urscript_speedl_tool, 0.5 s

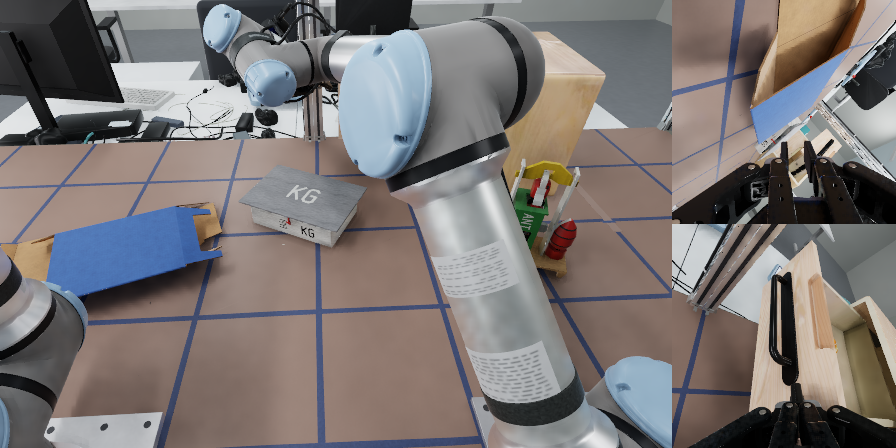R -24 356 922, 57 56 60, 70 -71 -1, 0. L -580 488 425, 58 41 70, -40 -61 68, 19. Camera 644, 0 65 76, 100 1 0

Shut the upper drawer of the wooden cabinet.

speedl(in_tool([-0.083, 0.131, 0.107, 0.01, -0.01, 0.00]), a=5) # right
rq_move(255) # right
speedl(in_tool([0.035, -0.044, 0.003, -0.10, 0.12, 0.26]), a=5) # left
rq_move(198) # left
